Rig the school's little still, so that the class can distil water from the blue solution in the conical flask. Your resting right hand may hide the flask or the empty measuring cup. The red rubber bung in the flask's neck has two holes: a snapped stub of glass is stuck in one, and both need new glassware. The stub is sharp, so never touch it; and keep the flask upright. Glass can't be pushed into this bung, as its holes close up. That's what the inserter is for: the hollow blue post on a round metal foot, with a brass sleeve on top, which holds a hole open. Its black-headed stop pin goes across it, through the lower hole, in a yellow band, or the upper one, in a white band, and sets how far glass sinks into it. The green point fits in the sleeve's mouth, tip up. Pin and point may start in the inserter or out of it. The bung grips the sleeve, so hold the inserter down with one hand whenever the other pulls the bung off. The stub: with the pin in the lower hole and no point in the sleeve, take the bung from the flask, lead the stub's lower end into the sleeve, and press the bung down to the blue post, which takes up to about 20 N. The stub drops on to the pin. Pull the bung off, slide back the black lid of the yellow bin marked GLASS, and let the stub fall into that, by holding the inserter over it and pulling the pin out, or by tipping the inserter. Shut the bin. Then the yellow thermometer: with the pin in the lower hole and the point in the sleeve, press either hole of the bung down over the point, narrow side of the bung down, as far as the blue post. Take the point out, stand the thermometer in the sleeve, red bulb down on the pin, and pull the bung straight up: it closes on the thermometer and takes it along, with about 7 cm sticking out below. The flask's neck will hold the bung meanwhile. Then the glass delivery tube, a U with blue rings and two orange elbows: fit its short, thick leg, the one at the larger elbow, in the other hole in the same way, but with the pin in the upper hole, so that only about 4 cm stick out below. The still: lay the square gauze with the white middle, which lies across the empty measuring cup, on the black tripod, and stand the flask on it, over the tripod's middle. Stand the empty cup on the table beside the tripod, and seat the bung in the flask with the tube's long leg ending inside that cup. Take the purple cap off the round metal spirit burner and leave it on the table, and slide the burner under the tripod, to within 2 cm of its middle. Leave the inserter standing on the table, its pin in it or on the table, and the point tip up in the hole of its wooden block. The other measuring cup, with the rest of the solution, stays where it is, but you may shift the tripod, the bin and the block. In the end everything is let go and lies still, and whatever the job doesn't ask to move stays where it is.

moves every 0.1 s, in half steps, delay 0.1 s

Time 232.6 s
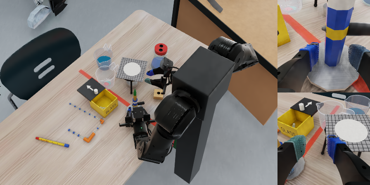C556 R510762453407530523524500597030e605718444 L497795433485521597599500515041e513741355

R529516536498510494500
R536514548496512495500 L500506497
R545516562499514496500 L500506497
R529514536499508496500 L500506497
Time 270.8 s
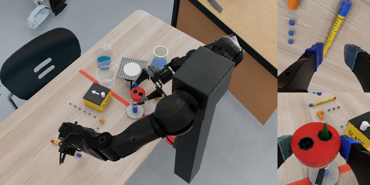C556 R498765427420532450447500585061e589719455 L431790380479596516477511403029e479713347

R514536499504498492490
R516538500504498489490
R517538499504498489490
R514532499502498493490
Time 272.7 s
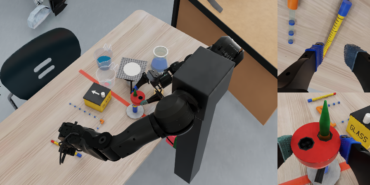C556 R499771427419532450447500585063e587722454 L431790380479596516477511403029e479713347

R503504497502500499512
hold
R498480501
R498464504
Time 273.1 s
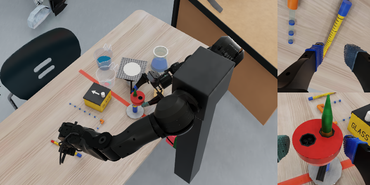C556 R499771426420533450447500585075e588722454 L431790380479596516477511403029e479713347

R493462508
R489468512
R485478510
R484490513
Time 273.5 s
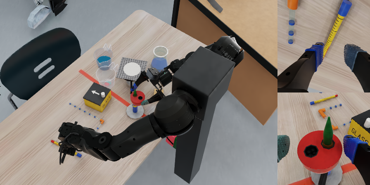C556 R498766427420533450447501585075e588720455 L431790380479596516477511403029e479713347

R484496513
R483496514
R489496512
R493498508
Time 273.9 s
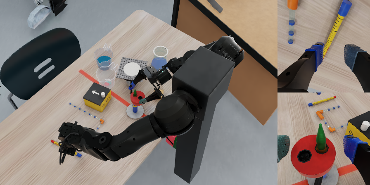C556 R496766428420533450447500585075e587721455 L431790380479596516477511403029e479713347

R495498507
R495498507
R496498508
R497498505
R497496505
R495496507
R495496507
R497496505
R497496505
R497496505
R497496505
R498498507
R498498507
R498498504
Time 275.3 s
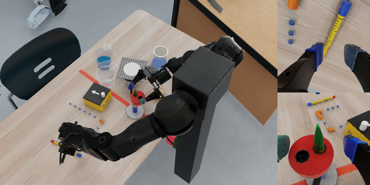C556 R496766428420533450447500585075e587721455 L431790380479596516477511403029e480713346

R498496504
R498496504
R498498504
R498498504
hold
R498498504
R498498504
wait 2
R497498505500500500460 L500518500502498512500
R495500507500500500460 L503536500505498525500
R498500507500502500460 L515550493504498517500
R500500503500500500460 L516548487500498510500
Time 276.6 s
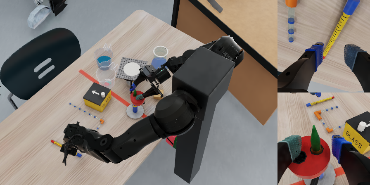C556 R495765429420533450447500585030e586721455 L431795380467593518477511403029e481715346

R500500500500500500470 L505540493
R500500500500500500488 L509538505
R500500500500500500488 L507522505
R500500500500500500488 L505510503
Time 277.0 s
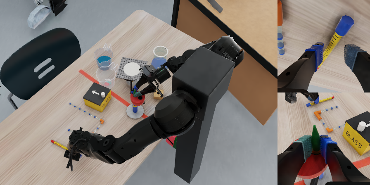C556 R495765429420533450447500585012e586720455 L431801379464592517478510403029e483718347

R501490502 L501504502
R501480502
R500466503 L503502503
R500458503 L504502502
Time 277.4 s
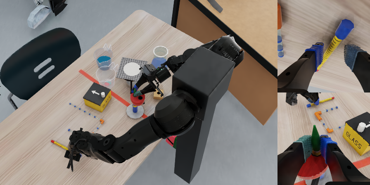C556 R495762429420534450447501585012e588719456 L431801379464592517478510403029e483719348

R504452505501502502490 L504502502
R509448508501504502490
R527476524501512502490
R544510539501520502490
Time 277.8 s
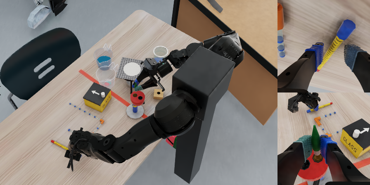C556 R497753432418532453451500587012e592715457 L431801380465592518478510403029e483719348

R554534541499522498490
R553540537499522498490
R550546539500524497490
R547550536500524497490
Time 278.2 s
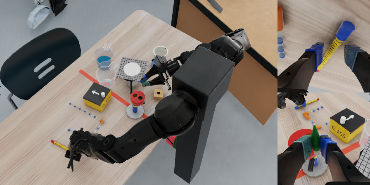C556 R506760440411532467466500594012e598712456 L431801379465592518478510403029e483719348

R545556533500522497490
R544560532500522497490
R543564527500522497490
R539562520497520497490
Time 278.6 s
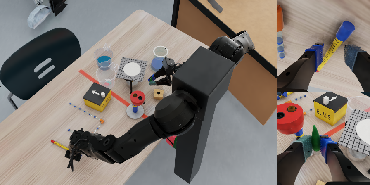C556 R514770448407532483482499598012e601713453 L431801379465592517478510403029e483719348

R535556515497518497490
R529546513499516498490
R523540510499512498490
R518530506499508498490
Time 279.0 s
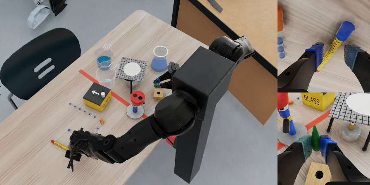C556 R519779452406533494493499600012e600717450 L431801379465592517478510403029e483719348

R513526500
R509524495
R507524492
R505520493
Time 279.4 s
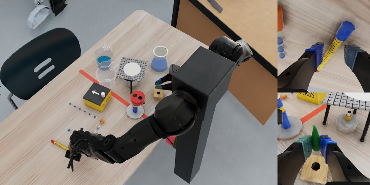C556 R520784453406534496496499600012e599719449 L431801379465592517478510403029e483719348

R503518495
R503516495498500501490
R501516494
R501510494
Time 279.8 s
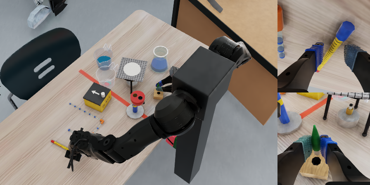C556 R521787453406534496496500600012e598721447 L431801379465592517478510403029e483719348

R501504494
R499500496
R499500496
R499500496
R501500494
R501500494
R500500497
R499500496
R499500496
R499500496
R502500496
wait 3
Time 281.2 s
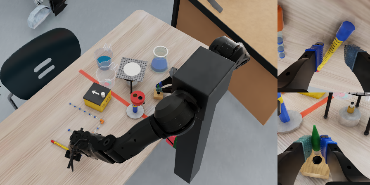C556 R521787452406533496496500600012e597722447 L431801379465592518478510403029e483719348

R503508495
R508516494501500502490
R506520495
R504518499
R503516500
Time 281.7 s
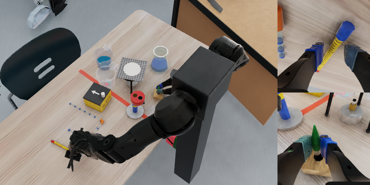C556 R522790452406533496496500600012e596724446 L431801379465592518478510403029e483719348

R498516501
R497510500
R499510498
R500512500
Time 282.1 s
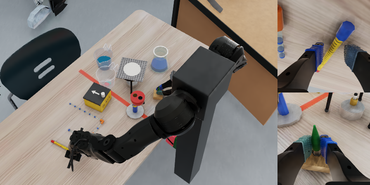C556 R522792452406533496496500600012e595726445 L431801379465592518478510403029e483719348

R500516500
R500514500
R500508500
hold
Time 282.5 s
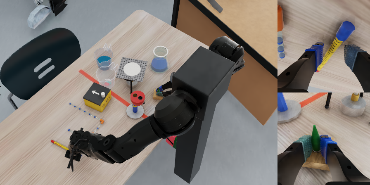C556 R522795452406533496496500600012e593727444 L431801379465592518478510403029e483719348

hold
hold
R500500500500500500540 L500500500500500500471
R500500500500500500540 L500500500500500500471
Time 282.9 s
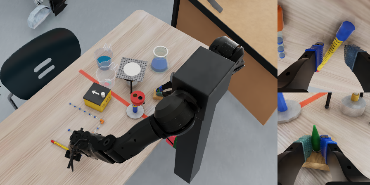C556 R522795452405532496496500600020e593728444 L431801379465592518478510403016e483719348

R500500500500500500540 L500500500500500500484
R500500500500500500537 L500500500500500500492
R500500500500500500524 L500500500500500500492
R500500500500500500510 L500500500502500499492
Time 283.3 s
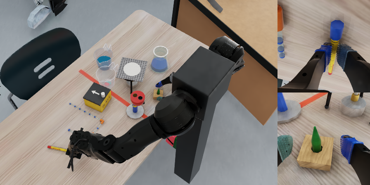C556 R522795452405532496496500600075e593728444 L431801379465592518477510403009e483719348

hold
hold
hold
hold
